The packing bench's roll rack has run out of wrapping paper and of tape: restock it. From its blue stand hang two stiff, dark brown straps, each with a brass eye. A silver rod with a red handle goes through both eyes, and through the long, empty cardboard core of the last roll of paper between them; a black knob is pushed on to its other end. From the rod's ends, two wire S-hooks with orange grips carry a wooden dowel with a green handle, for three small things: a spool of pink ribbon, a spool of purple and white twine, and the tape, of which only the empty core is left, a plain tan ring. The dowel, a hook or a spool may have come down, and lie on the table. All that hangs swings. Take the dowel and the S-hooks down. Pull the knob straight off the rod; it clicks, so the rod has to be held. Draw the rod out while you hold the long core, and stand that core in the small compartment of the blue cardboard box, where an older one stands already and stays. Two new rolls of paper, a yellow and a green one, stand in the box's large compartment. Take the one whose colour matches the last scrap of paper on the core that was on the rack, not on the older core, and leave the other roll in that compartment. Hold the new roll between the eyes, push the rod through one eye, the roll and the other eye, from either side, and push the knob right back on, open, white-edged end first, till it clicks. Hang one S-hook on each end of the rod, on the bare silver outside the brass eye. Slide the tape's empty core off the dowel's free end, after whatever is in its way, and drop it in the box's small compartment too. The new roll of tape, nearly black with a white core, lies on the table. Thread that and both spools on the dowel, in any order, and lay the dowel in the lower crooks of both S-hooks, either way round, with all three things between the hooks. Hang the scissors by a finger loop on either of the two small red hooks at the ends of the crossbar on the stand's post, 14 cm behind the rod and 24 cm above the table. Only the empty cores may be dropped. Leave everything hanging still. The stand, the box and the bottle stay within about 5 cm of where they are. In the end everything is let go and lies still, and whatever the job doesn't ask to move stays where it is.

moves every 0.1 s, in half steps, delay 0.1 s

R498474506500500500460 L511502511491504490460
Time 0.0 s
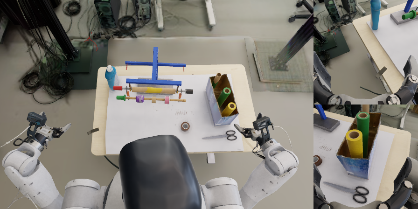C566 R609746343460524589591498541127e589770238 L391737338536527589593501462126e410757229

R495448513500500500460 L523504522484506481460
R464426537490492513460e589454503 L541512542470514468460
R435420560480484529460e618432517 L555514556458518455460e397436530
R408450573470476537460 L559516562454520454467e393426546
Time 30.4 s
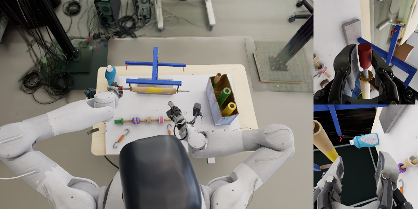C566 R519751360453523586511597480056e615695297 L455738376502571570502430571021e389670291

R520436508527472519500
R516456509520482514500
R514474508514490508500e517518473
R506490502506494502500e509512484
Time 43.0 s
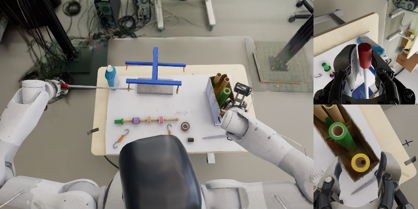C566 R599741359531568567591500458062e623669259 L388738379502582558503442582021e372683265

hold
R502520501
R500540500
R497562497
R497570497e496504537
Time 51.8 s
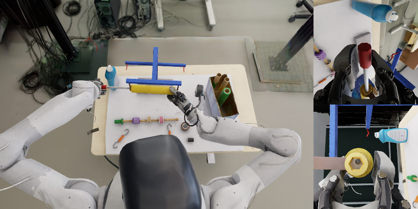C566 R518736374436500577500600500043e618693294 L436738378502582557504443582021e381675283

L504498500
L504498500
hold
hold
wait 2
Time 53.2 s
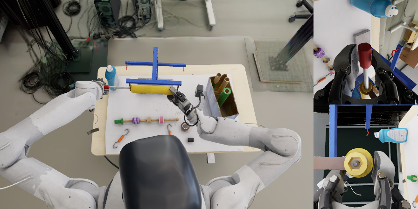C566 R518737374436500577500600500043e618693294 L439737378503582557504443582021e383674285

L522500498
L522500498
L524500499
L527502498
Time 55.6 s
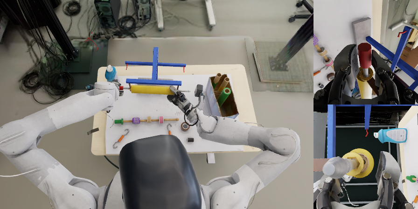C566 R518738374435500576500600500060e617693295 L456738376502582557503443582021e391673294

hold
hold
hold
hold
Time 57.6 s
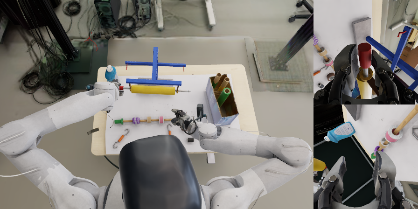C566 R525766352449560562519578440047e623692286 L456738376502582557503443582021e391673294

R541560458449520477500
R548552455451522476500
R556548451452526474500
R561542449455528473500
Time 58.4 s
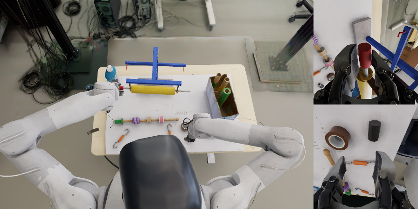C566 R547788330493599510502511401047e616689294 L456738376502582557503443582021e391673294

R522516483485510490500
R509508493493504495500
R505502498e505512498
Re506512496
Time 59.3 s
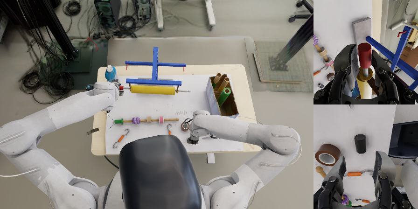C566 R551791327499600501496501400047e615692297 L456738376502582557503443582021e391673294

R501554496498494499500
R501558496e495540513
R501542496e500538506
R500526496
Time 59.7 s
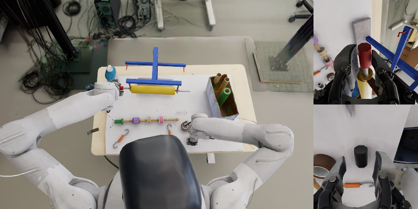C566 R551801327499600501500501400047e614696299 L456738376502582557503443582021e391673294

R500510500500500500460
R500504500500500500460
R499502502500500500468
R499502502500500500479
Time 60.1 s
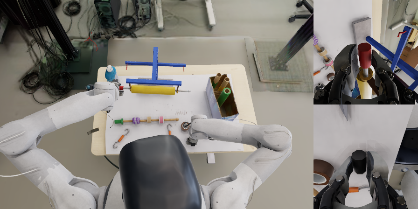C566 R552803327499600500500500400022e614698299 L456738376502582557503443582021e391673294

R499502502500500500479
R500502500500500500479
hold
R500482500
R500462500
R500428526511500500490
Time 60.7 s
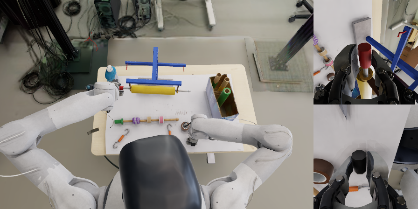C566 R552800326500600500500500400022e615697298 L456738376502582557503443582021e391673294

R502406548521500502490
R503392568530500501490e528490462
R504388577534502501490e525496465
R502386581538502502490
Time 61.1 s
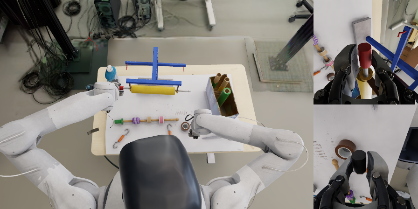C566 R553783336500599515500515401022e619694293 L456738376502582557503443582021e391673294

R504386581541502499490
R506384582545502501490
R505384579547502502490
R506386578548504500490
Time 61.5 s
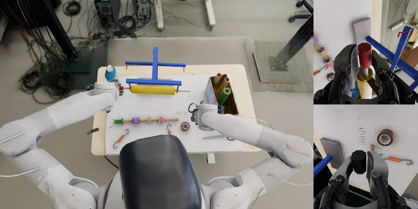C566 R554760353500590543499543410022e622691288 L456738376502582557503443582021e391673294

R506388576548504500490
R498412564537502500490e500498500
R490434552528502500490e493496512
R480468535514502501490
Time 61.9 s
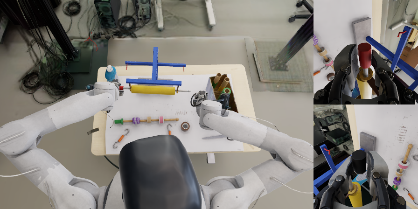C566 R554739369502572570497570428023e622688287 L456738376502582557503443582021e391673294

R476490523
R485498511
R494498504
hold
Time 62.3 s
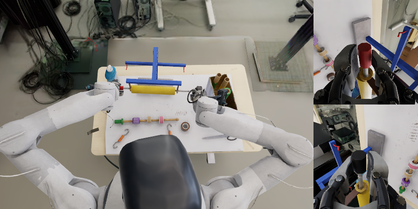C566 R551738372502570571497571430023e619687290 L456738376502582557503443582021e391673294

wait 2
R497498501 L500500500500500500490
R496498500
R494500500
R494500500
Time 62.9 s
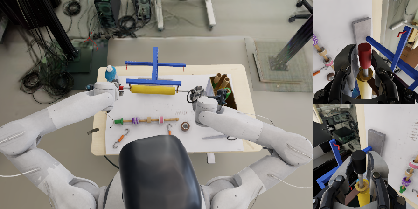C566 R550738372502570571497571430023e619687290 L456738376502582557503443582020e391673294

R489500500
R487500501
R487500501
R489498500e490482504
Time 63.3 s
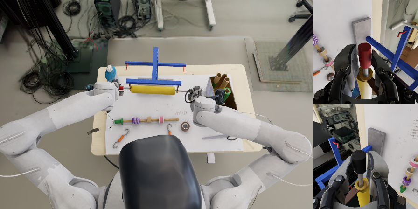C566 R548738372502570571497571430023e618686292 L456738376502582557503443582020e391673294

R494498500e493482501
hold
hold
hold
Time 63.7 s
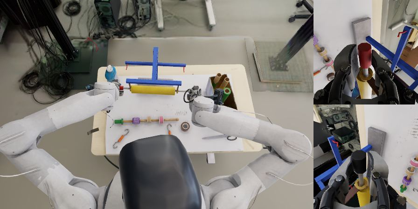C566 R547738372502570571497571430023e616684292 L456738376502582557503443582020e391673294

hold
R492500499
R487500501
R482500501
R478500500
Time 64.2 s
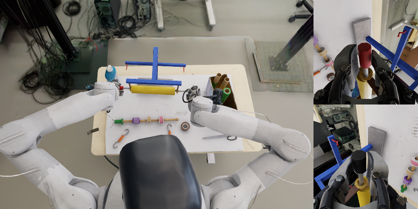C566 R546738372502570571497571430023e615683293 L456738376502582557503443582020e391673294

R483500500
R487500499
R490500498e492486503
R490500498e494488500
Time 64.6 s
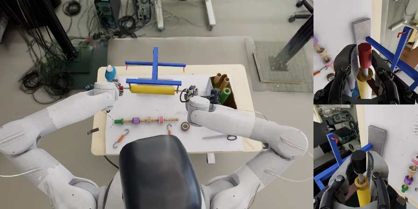C566 R544738372503570571496571430023e613682295 L456738377502582557503443582020e391673294

R492498499
R494498498
R496500499
R499500497
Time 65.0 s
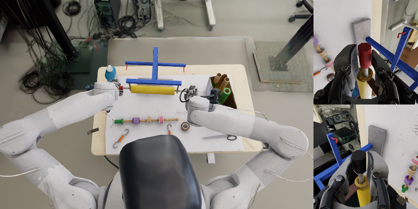C566 R544738372503570571496571430023e613681295 L456738377502582557503443582020e391673294

hold
hold
hold
hold
R498500499500498500529 L501498498500500500530
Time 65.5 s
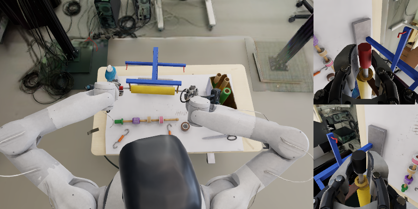C566 R544738372503570571496571430023e613681294 L456738376502582557503443582020e391673294

R498500499500498500529 L501498498500500500530
R502498501501500498523 L497500501501500503521
R504498501500502500505 L495502502501500503505
R503496499 L495490491
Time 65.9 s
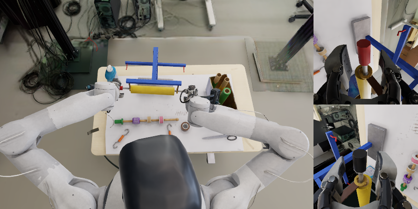C566 R543738372502570571497571430050e614681294 L456737376503582557503443582049e391672294

R501494496 L497478481
R501480481 L500466463501506503500
R500470468 L502460447502514505500
R509474456500502489500e498470484 L514500432504534510485
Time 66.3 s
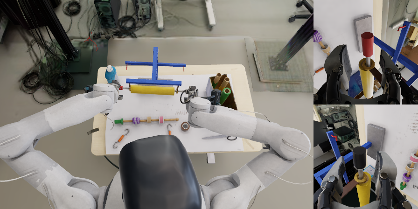C566 R544734368502571571497571429050e613679293 L456732369503582557508443582049e388672290

R519486447499506480500e487458488 L523542427507552516485
R533518449496512466485 L521570420501556518490
R543546452496516455485 L517572425499552519500e469544475
R545560451494516455491 L512564438497548518500e476540480
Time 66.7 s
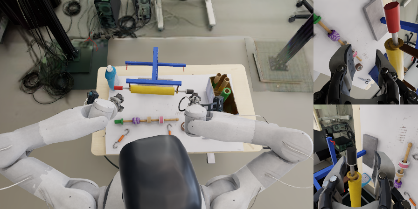C566 R549735360520569569504570429040e610672293 L461740357514580558542442570035e382675284

R545562451491514458500e413438528 L507558449494546515500
R554566452488512465500e423442519 L499552459494540515500
R563564456487508467500 L495552464492536514500
R565572455480504481500 L495548470492536514500
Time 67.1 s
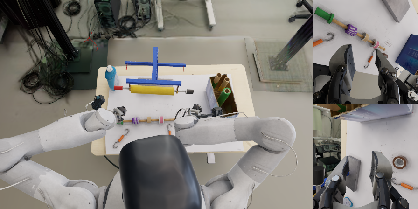C566 R559748350545564562515563424036e597664298 L463750347523584550569450552034e379681281

R565578455475500492500e509500493 L491546473491534516500
R567580456471498503500e531496471 L488544476491534516500e507480505
R570574459468496509500 L489544478491534516500e512472509
R569570463470496516500 L486544481493536519500
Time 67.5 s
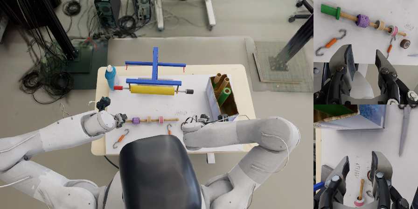C566 R573766341545575548519545413036e602665294 L462760341525589537587462531034e380680282

R564570465470494520500 L486546481493538519500
R560564468470494522500e569524429 L484550481490542520500
R559560472471498523500e557524432 L482554480487546523500
R556552477474500522500 L478558478488550525500
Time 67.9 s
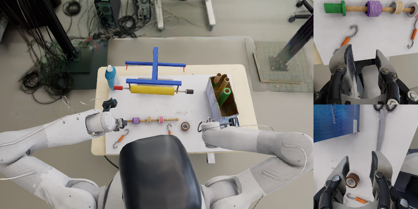C566 R583778335530589534520529406036e615670283 L460769337523594525597474506034e384676287

R554552478471498523500 L476562480487552527500
R547542484472502526500 L477562478487552527500
R543532489472506526500 L478560480487552527500
R531516497477508521500 L480554481488546523500
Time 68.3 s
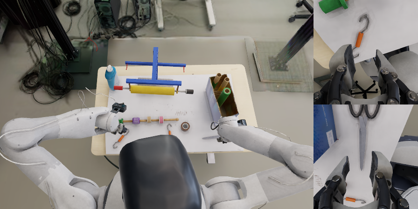C566 R591787330512598515518512402036e623675274 L456781332512599509595491469034e393671296

R523506503482510519500 L481548484490540520500
R513502505488506514500 L486534488492526514500
R511502504490506509500e483480521 L490522492496516509500
R506502502494502504500e480474522 L494512498499508504500e504510506
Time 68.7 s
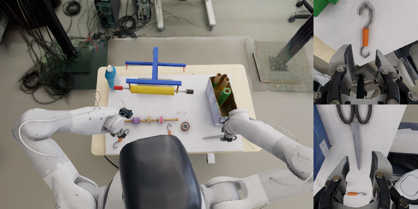C566 R594789330500600502513502401035e624678273 L454789329502600502585499447034e402671304

R508502501 L496506499e497510501
R503502499
hold
hold
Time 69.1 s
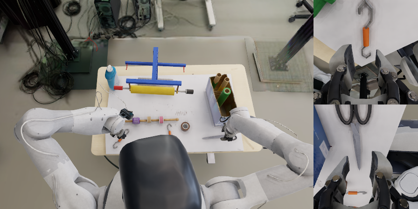C566 R595789330499600500513500401035e622675276 L453790329500600501583500445034e403672304

R488512502
R475524503
R454540501
R441554502e469510567
R458554498e475514557
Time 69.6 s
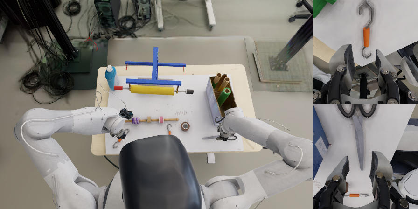C566 R589794332499600501511501401036e620677281 L453790329500600501583500445034e403672304

R484548496
R497534497
R499520497
R500508500500500500465
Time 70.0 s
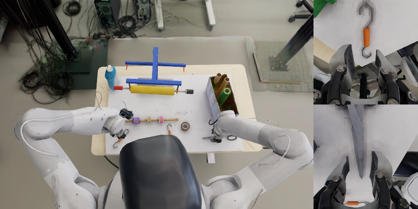C566 R585803331499600500512500401035e617680289 L453790329500600501583500445034e403672304

R499504502501500498465
R501504498500500500480
R501502498500500500488
R501502498500502500488
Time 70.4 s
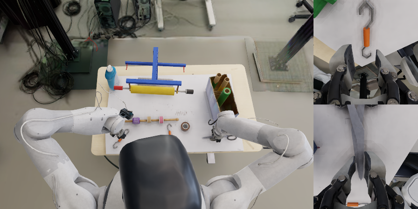C566 R585803332499600500513500401014e617680290 L453790329500600501583500445034e403672304

R501502498500502500488
hold
hold
R500482496
R501462492
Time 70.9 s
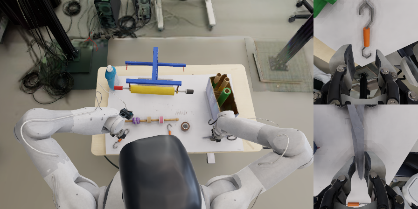C566 R585803331499600500512500401014e617680289 L453790329500600501583500445034e403672304

R464454488512488509490
R428458480522478515490
R388474468529468525490
R369488467534462529490
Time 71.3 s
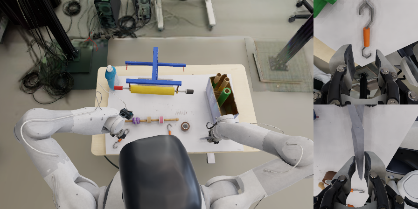C566 R575795329492599511522513403014e621678282 L453790329500600501583500445034e403672304

R374488482537458521490
R389484503542458513490
R420476537547460502490
R446472558549462491490
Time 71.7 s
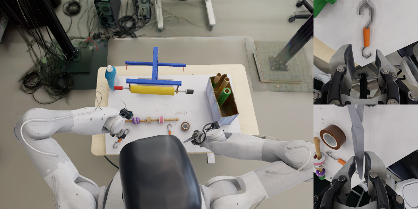C566 R551791330473588538549547427014e622682282 L453790329500600501583500445034e403672304

R474464587552468484490
R489464597551472480490
R502464602553474474490
R505468595552476471490e474504537
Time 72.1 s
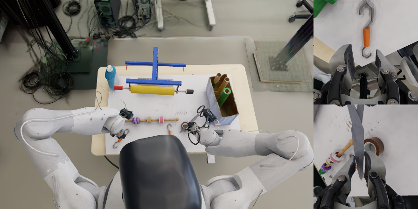C566 R548784350473572564570560462014e617681290 L453790329500600501583500445034e403672304

R507474580551476471490e477512536
R506480565549478468490
R506486545549478468490
R503494529548476467490
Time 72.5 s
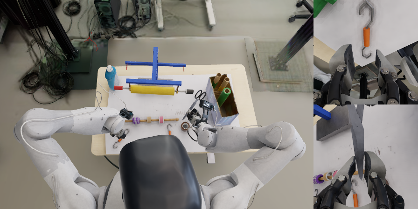C566 R549778364474551582585552494014e611683298 L453790329500600501583500445034e403672304

R507504509546478465490
R505508498547480463490e479550537
R502514494547482463490e485564531
R501514498547484463490
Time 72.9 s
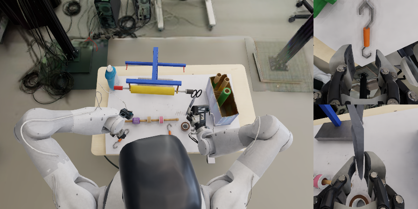C566 R549776367470525592594525524013e606690306 L453790329500600501583500445034e403672304

R490508541539496473490
R481504585532506480490e487574516
R471488611525512493490e492568510
R479486617514520503490
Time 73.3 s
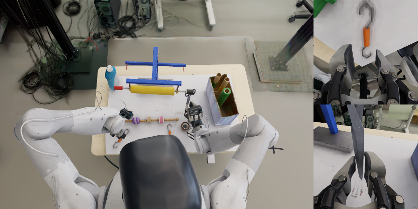C566 R547777378472506596596500528013e601703311 L453790329500600501583500445034e403672304

R476472598509514504490
R476462576506506500490e484506509
R485464552e497498501
R491470538
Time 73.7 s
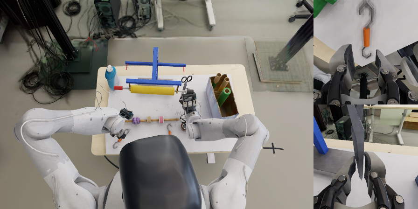C566 R543773396479502598598499521013e597708313 L453790329500600501583500445034e403672304

R496482520
R497488507
R499496502
R499496502
